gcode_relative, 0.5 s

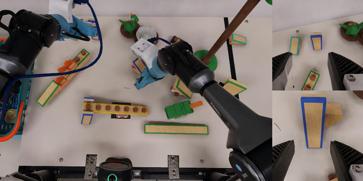R 359 -63 63, 19 19 -96, 70 -72 0, 57. L 485 164 165, 61 -7 -79, -20 -98 -6, 57. Camera 117 -22 690, 28 1 -96, 1 -100 0

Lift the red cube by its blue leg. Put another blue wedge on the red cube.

T1 G91 G1 X0.0 Y0.0 Z0.0 A0.0 B0.0 C0.0 S57.9
T2 G91 G1 X15.7 Y-6.9 Z-50.5 A-0.8 B4.7 C0.9 S57.6
